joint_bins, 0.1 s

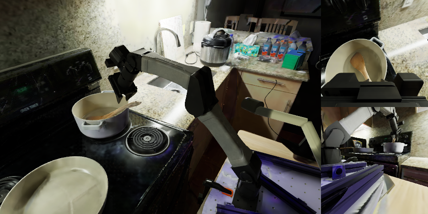R joints -4 136 142 -57 7 14, 564 -53 198, 61 -17 -77, -34 -94 -6, 38. Camera 65 471 629, 42 -72 -55, -86 -51 0

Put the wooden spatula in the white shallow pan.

127 128 128 129 119 116 132
